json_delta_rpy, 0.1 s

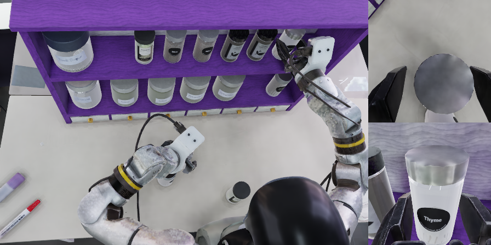R 447 -176 289, 97 17 -15, 17 -99 0, 42. L 255 61 68, 34 -46 -82, -79 -61 1, 64. Camera 13 201 859, 38 -17 -91, -12 -98 13

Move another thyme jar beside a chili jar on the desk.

{"right": {"grip": 0.00}, "left": {"position": {"x": 0.2, "y": 0.0, "z": 4.8}, "rotation": {"roll": 0.1, "pitch": -0.1, "yaw": 0.0}, "grip": 0.80}}
